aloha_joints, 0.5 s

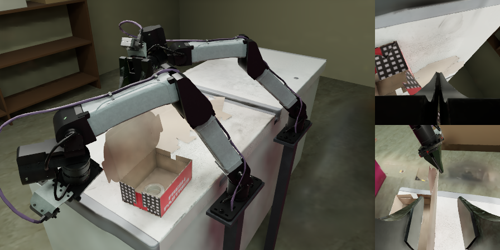R joints 49 137 135 -8 -52 -6, 317 333 281, -20 97 -11, 98 20 -4, 49. L joints 62 121 108 -73 32 -38, 279 526 141, 49 -20 -85, 87 21 45, 0. Camera -284 844 651, 52 -68 -52, -80 -60 0
[1.086, 2.104, 1.879, -1.280, 0.556, -0.669, 0.00, 0.851, 2.395, 2.358, -0.143, -0.914, -0.103, 0.56]

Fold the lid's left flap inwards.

[1.086, 2.105, 1.879, -1.280, 0.556, -0.668, 0.00, 0.859, 2.470, 2.388, -0.377, -0.906, -0.155, 0.40]
